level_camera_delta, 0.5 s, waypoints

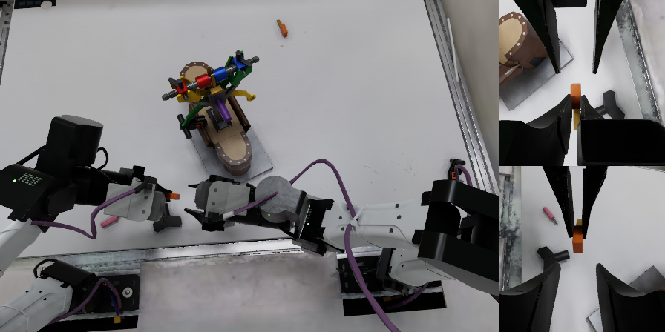R -117 676 176, -97 14 18, 15 -25 96, 40. L -161 659 177, 80 60 3, -16 26 -95, 11. Camera 804, -1 94 33, 100 1 0

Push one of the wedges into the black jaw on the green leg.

R474487502503500506501 L500500500500500500489
